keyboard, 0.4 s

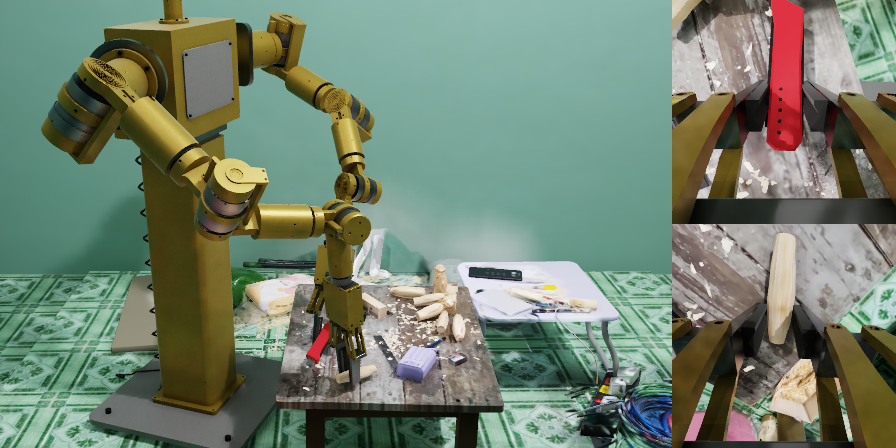R 29 882 1463, 8 100 5, 59 -1 -81, 26. L -26 884 1612, -13 90 -42, -95 0 30, 30. Camera 1207, 0 34 94, 100 0 0

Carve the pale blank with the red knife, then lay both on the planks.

R> f3 x26 L> a1 f5 w1 x30
